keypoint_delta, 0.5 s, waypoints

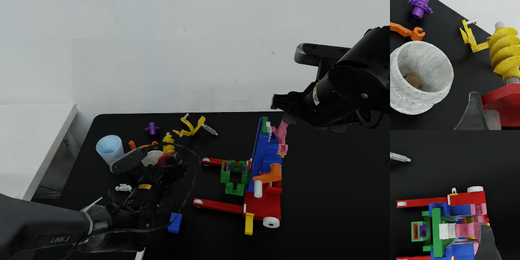R 191 324 319, 10 86 51, 96 5 -26, 45. L -88 483 342, 16 43 89, 84 -53 11, 56. Camera 635, -3 73 68, 100 4 0

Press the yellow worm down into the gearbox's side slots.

R607525549501493511499508485 L599515473531504471607470494
